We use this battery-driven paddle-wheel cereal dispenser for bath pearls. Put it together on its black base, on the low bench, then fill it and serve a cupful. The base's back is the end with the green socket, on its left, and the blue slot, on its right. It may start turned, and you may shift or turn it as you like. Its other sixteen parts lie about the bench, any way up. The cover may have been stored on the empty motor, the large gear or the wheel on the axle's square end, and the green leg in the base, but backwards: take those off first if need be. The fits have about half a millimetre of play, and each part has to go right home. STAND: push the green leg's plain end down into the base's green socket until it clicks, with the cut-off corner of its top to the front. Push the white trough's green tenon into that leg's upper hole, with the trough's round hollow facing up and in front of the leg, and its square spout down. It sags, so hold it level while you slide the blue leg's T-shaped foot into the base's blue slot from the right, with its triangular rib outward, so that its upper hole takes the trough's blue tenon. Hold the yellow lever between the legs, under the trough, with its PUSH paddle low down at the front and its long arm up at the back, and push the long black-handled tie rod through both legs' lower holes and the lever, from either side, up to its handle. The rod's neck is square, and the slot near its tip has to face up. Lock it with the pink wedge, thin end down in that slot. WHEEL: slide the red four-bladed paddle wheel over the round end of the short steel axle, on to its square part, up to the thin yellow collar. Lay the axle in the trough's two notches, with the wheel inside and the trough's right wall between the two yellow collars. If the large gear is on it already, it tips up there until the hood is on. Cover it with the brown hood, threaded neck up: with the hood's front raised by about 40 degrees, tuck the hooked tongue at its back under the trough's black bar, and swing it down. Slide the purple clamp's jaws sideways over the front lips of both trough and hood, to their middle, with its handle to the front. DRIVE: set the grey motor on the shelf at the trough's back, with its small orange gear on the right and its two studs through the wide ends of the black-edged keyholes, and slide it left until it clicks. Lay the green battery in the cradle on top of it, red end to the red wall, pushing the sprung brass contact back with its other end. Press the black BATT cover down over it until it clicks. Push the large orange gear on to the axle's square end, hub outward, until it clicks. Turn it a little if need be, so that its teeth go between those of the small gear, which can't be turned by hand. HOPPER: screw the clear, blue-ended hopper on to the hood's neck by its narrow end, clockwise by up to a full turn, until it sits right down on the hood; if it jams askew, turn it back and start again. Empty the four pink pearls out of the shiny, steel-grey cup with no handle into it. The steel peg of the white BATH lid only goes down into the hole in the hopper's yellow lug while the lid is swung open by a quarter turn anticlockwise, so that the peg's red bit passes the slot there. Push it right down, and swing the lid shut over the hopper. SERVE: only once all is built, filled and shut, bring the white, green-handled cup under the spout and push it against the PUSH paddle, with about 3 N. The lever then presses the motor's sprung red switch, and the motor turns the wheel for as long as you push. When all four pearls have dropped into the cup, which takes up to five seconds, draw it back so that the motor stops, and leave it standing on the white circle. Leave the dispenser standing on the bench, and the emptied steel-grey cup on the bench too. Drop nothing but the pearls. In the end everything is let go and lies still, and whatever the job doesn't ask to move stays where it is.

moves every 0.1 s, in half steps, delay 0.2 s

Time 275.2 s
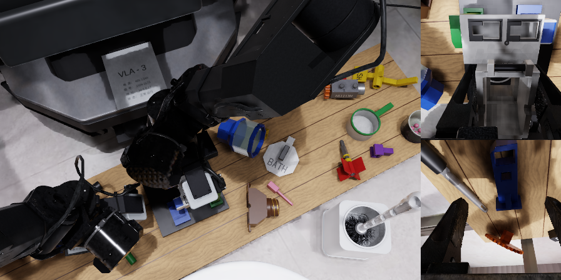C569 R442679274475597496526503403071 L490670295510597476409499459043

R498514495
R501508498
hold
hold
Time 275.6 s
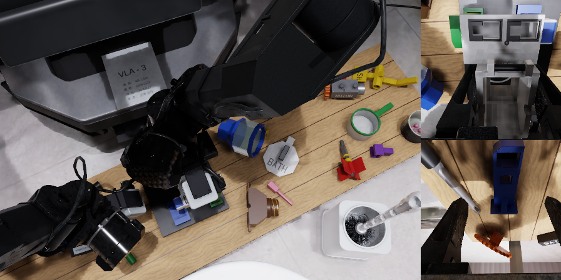C569 R441681274473596493535503406071 L490670295510597476409499459043

hold
hold
R497516497500500500481
R495526496500500500481
R491530497500502500489
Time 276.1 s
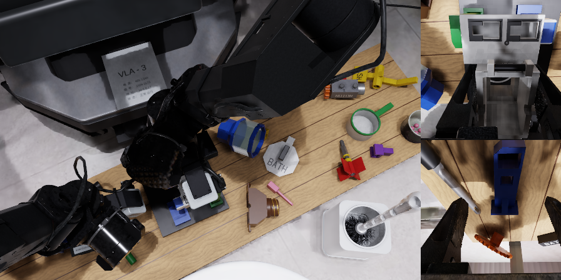C569 R441682274473596493535503406067 L490670295510597476409499459043

R494526498
R497520497
R499518497
R499516496
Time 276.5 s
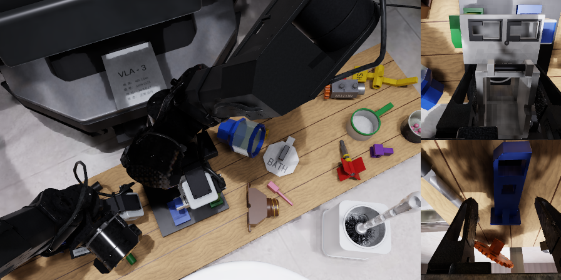C569 R439687273472596493535503406052 L490670295510597476409499459043

R499516497
R497516497
R499510497
R501504496500500500460
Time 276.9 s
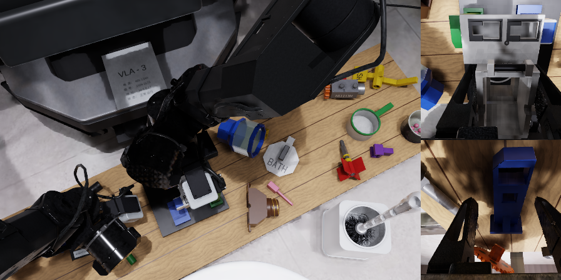C569 R439690273472596493535503406052 L490670295510597476409499459043

R505502498500500500460
R504500499500500500461
R502500501501500498475
R502500501501500498475
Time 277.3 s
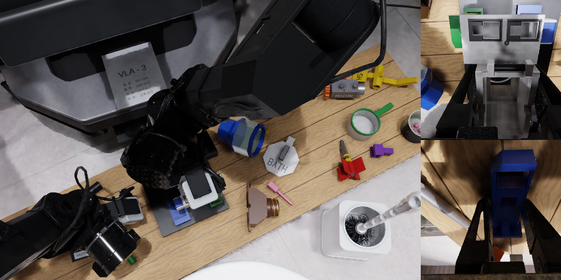C569 R439691273472596493535503406026 L490670295510597476409499459043

R502500501500500500475
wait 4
R500482500
R500464500
R515454501516498486490
R530452506529498472490
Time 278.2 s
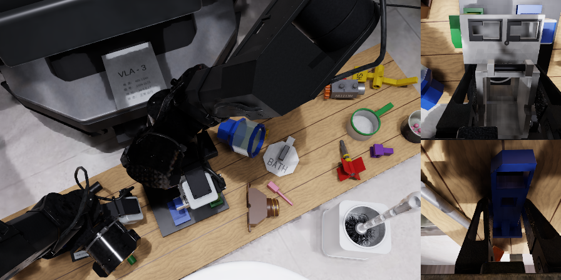C569 R439690273472596493535503406026 L490670295510597476409499459043

R542464502537498462490
R544478501539496457490
R546488502537496452490
R545490505535498451490
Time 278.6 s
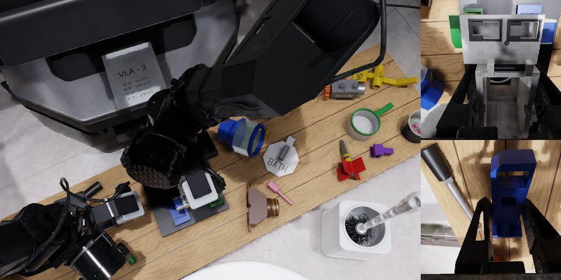C569 R446682275494599515539516409026 L490670295510597476409499459043

R545488505533498448490
R548488502532498448490
R547490500528500446490
R548492502525502443490
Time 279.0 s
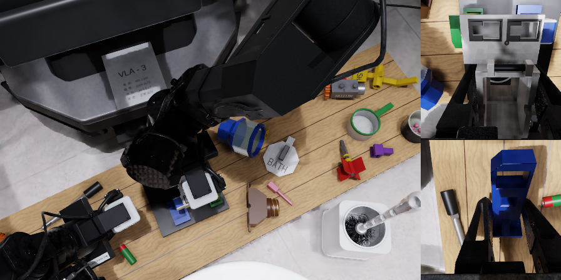C569 R457679278529587540550522416026 L490670295510597476409499459043

R548492502521502442490
R547492504517502440490
R547492504515504440490
R547492504515506440490
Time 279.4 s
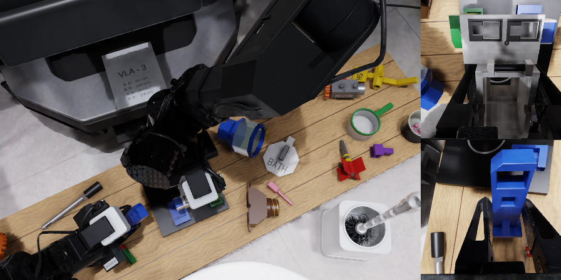C569 R467676280561559554557514419026 L490670295510597476409499459043

R533510503509506458490
R519526500504504478490
R514520503501500492490
R514510503
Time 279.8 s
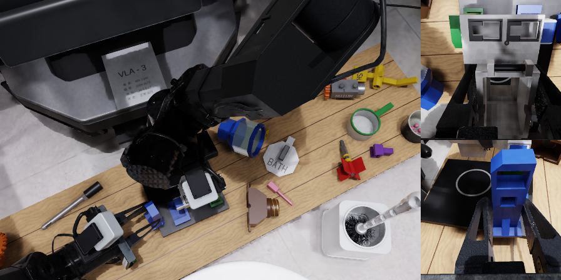C569 R475676281578529555557502418026 L490670295510597476409499459043

R511502504
R511500504
R508500501
R504500499
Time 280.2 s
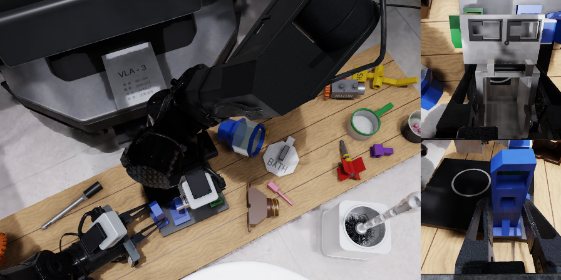C569 R477678282579527555557500418026 L490670295510597476409499459043

hold
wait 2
R504500499
R508502501
R508504501
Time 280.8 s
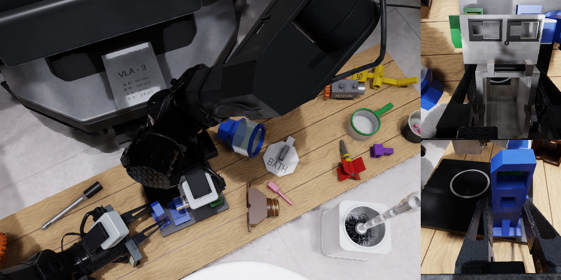C569 R478678282579527555557500418026 L490670295510597476409499459043

R506506502
R506506500
R506504500
R508502501
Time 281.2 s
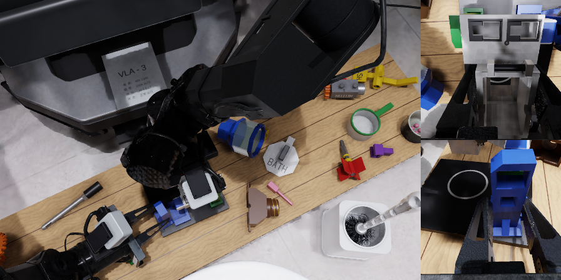C569 R479679282579527555557500418026 L490670295510597476409499459043

R508502503
R506502500
R503502497
R502500494
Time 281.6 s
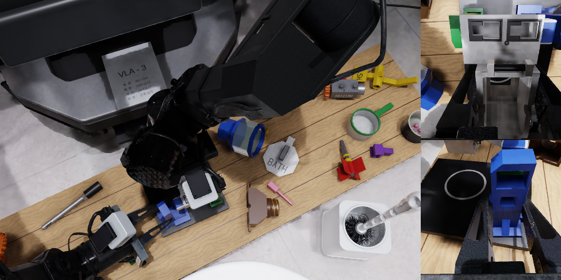C569 R480679282579527555557500418026 L490670295510597476409499459043

R501500492
R503500492498506499490
R505498493498510499490
R504498495494510500490
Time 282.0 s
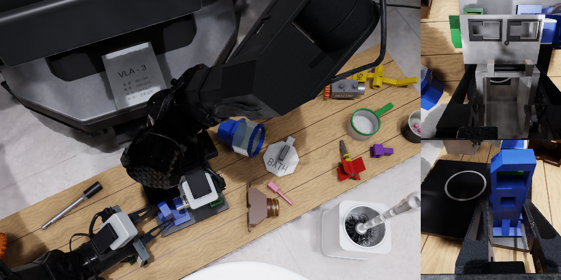C569 R480679282579527556557502418026 L490670295510597476409499459043

R503498497493510502490
R503498497496510501490
R503498497496510499490
R503498497496512499490
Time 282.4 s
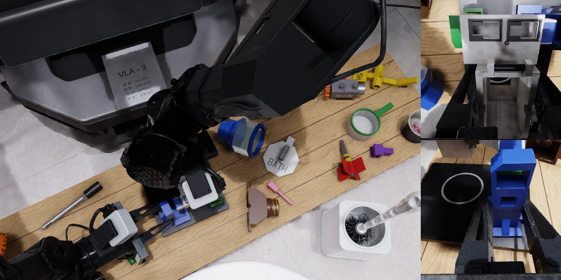C569 R481679282582528550552502414026 L490670295510597476409499459043

R505498498496512499490
R504502501496510499490
R502504505496510499490
R502502505497506501490
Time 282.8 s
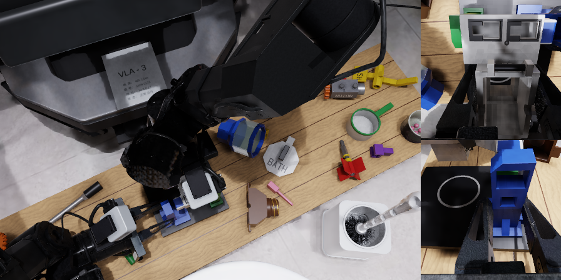C569 R481679282585528544545502411026 L490670295510597476409499459043

R500502506
R499502504
hold
hold
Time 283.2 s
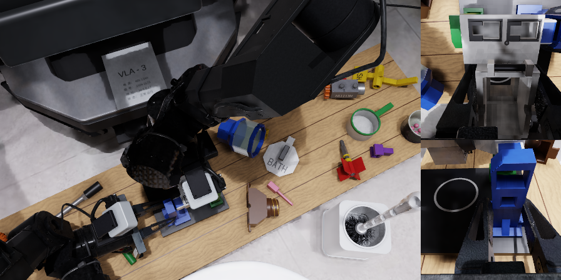C569 R482679283587528541542500409026 L490670295510597476409499459043

hold
R503502503
R507502505
R511500504
R512500502
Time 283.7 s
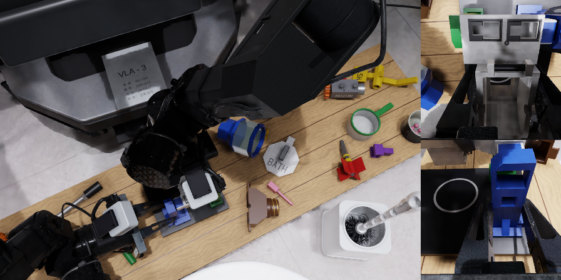C569 R482679283587528540542500409026 L490670295510597476409499459043

R513498505
R514498507
R518498509
R520498509
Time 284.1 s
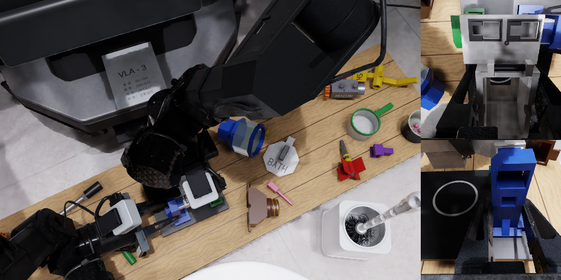C569 R483679283587529540542500409026 L490670295510596476409500459043

R514498507
R508498503
R506498502
R504498501
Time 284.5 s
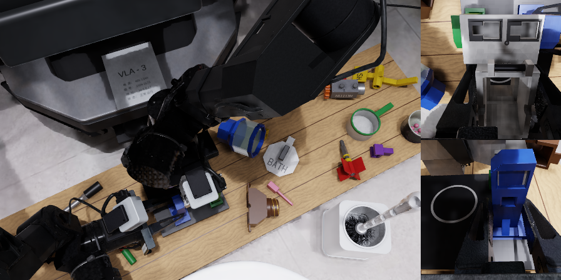C569 R486679284587529540542500409026 L490670295510597476409500460043

R504498501
R504498501
R504498501
R504498501
R504498501
R504498501
R504498501
hold
R504498501
R504498501
R504498501
R504498501
R504498501
R504498501
R504498501501500498515
R504498501501500498515
R504498501499500497513
R496502499
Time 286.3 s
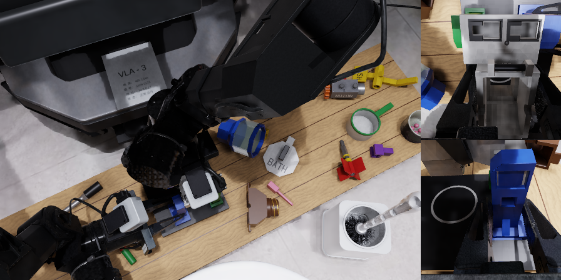C569 R486679285587529540542500409032 L490670295510597476409500460043

R494504498
R494502500
R496502501
R483498489
R472494484
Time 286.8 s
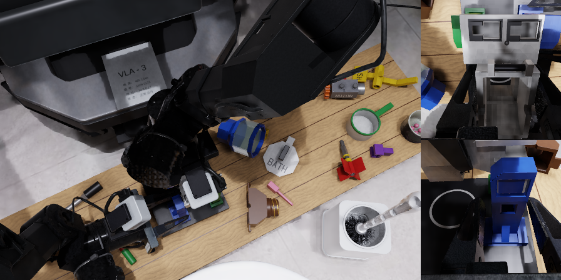C569 R487679285587528540542499409039 L490670295510597476409500460043

R474496489
R480492491
R481490493
R481490493
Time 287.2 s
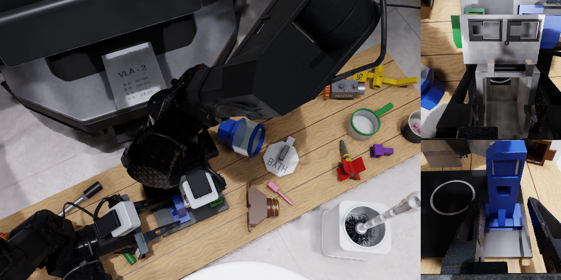C569 R483679282587529540541499409039 L490670295510597476409500460043

R482492491
R482492496
R484494496
R485494495
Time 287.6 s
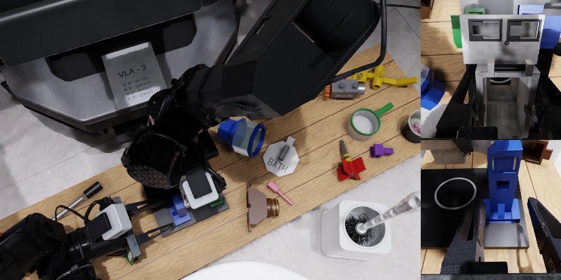C569 R480677281587528540542499409039 L490670295510597476409500460043

R487494495
R492494497
R496496501
hold
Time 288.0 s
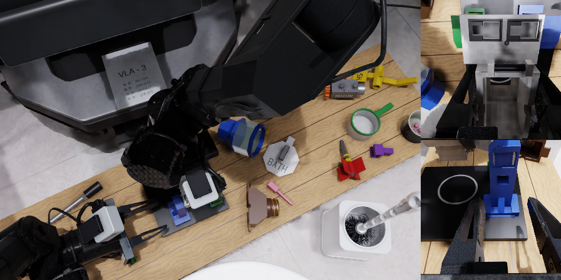C569 R478677280587528540542499409039 L490670295510597476409500460043

hold
hold
hold
hold
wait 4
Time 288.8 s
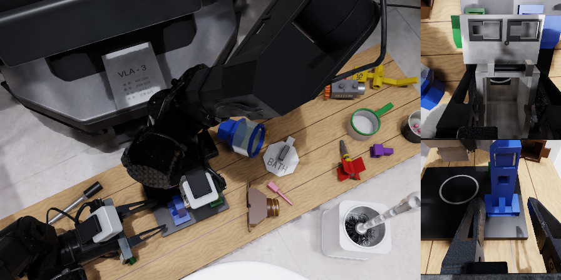C569 R477676280587528540542500409039 L490670295510597476409500460043

L499502497502500501514
L498502499502500501514
L499500497499500502513
L488492498
L487492500
L488492498
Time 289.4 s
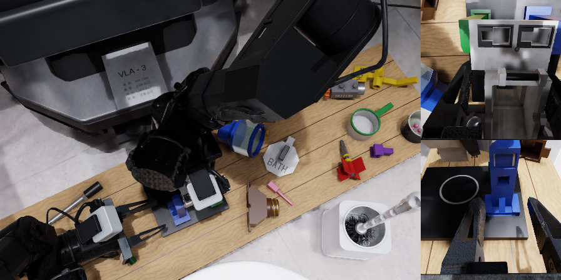C569 R477676280587528540542500409039 L492671295511597477409501459056

L489494496
L489480500
L491468507
L490446511
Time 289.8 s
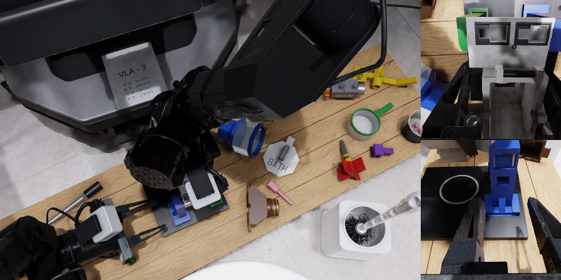C569 R477676280587528540542500409039 L491671295511597477409500460056

L491434514
L492454505
L496480501
hold
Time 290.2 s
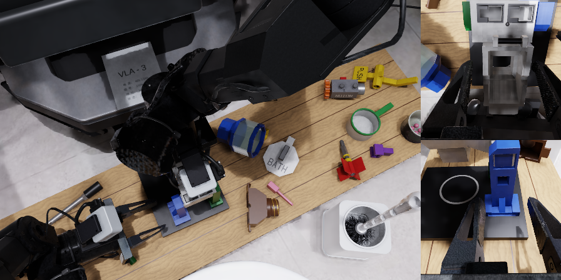C569 R477676280587528540542500409039 L489662298510597477409500460056

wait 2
R491502507496498516500 L506472502
R482502515495498532500 L511444504
R469498521491496548511 L550460520512494502500
R463496527487494555511 L588494538525488502500
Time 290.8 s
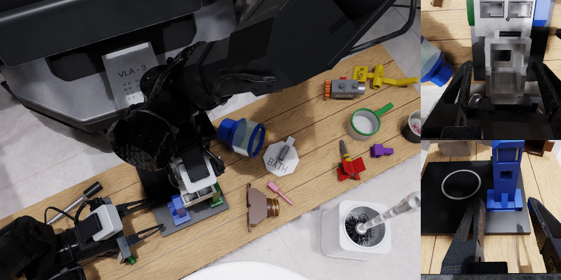C569 R475677281585535540542501409039 L490658299511597477408501460056

R458496529483490558513 L621522554530484498500
R457496531483488558508 L623526555528484499500
R457496531480486556511 L619524553523482502506
R458496529477486553508 L620522552521478501506
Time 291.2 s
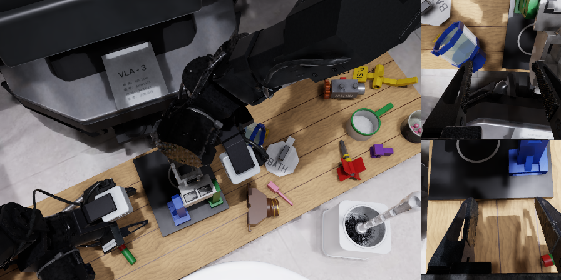C569 R467679285562570537543509410054 L505657306510599493411505454056

R459496530473484552511 L620522552520476503506
R459498532471480551507 L620522552518476502500
R460498534470478549500 L621522552516474504500
R460502534469476546500 L619522553513472505500
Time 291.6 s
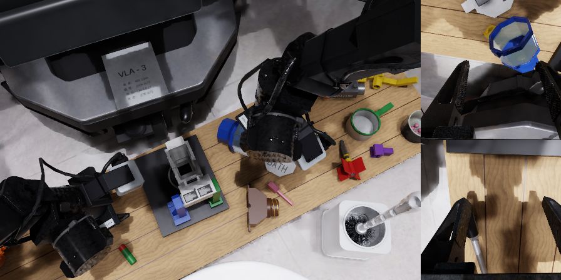C569 R457679289525594525548510413067 L527662317506599510418510444064

R460502534465474543500 L623524555512470502500
R457502536464472542500 L619524558509468503500
R473508527475480529500 L620526556508468503506
R488514517484486515500 L621526559506468502506
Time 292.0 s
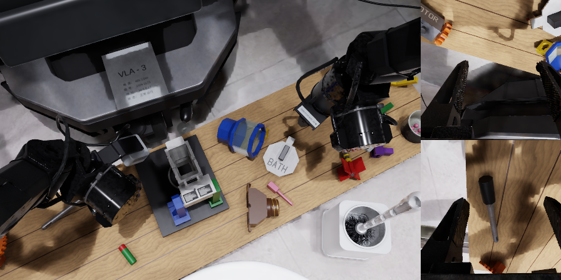C569 R448679293490600500559506419069 L548666327498598519428512431064

R492516504491494507500 L622526557501466503500
R495514502 L622524557499464502500
R498508499 L623526559498464499500
R501504498 L621526559496466499500
